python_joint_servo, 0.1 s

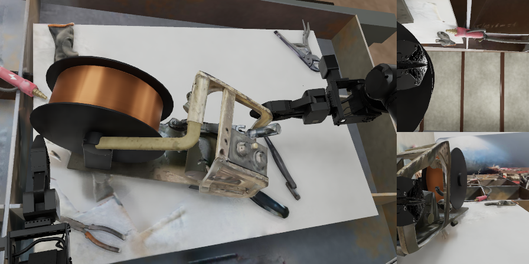R joints -67 -32 65 -34 -72 76 69, 495 -151 183, 1 94 -33, -1 -33 -94, 0. L joints 10 53 -44 -118 147 -53 -36, 440 315 137, 99 11 -5, 5 1 100, 0. Camera 166 195 850, 37 -27 -89, -9 -96 26
right.servo_j([-1.173, -0.550, 1.127, -0.595, -1.257, 1.328, 1.204])
right.gripper.move(0.000)
left.servo_j([0.182, 0.930, -0.760, -2.065, 2.558, -0.924, -0.625])
left.gripper.move(0.000)

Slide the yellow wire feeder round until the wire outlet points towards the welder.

right.servo_j([-1.181, -0.559, 1.152, -0.598, -1.284, 1.317, 1.187])
left.servo_j([0.181, 0.930, -0.761, -2.065, 2.558, -0.924, -0.624])
